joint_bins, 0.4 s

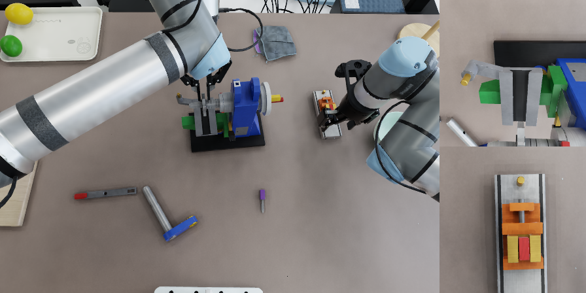R joints 48 -69 88 -75 121 49, 534 -356 49, 0 0 -100, 6 -100 0, 73. L joints -47 -166 -47 -64 -145 -39, 553 12 193, -52 -4 -85, 9 -100 -1, 18. Camera 211 -16 774, 34 -2 -94, 0 -100 1

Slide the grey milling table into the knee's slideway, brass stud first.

136 143 108 129 132 121 209 128 128 128 128 128 128 54
